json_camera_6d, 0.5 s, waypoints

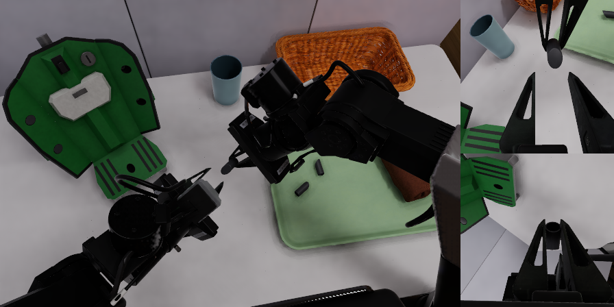R 8 15 560, -53 31 79, 62 78 11, 12. L -34 47 541, 55 -55 63, 65 75 9, 29. Camera 674, 0 -44 -90
{"right": {"position": [0.008, 0.015, 0.560], "rotation": [0.577, -0.550, 0.604, 0.622, 0.775, 0.111], "gripper": 0.012}, "left": {"position": [-0.034, 0.047, 0.541], "rotation": [0.525, -0.367, -0.768, 0.653, 0.753, 0.086], "gripper": 0.029}}

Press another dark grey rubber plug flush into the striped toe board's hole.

{"right": {"position": [0.005, 0.015, 0.560], "rotation": [0.564, -0.561, 0.606, 0.632, 0.766, 0.121], "gripper": 0.000}, "left": {"position": [-0.027, 0.044, 0.535], "rotation": [0.504, -0.347, -0.791, 0.645, 0.760, 0.078], "gripper": 0.029}}
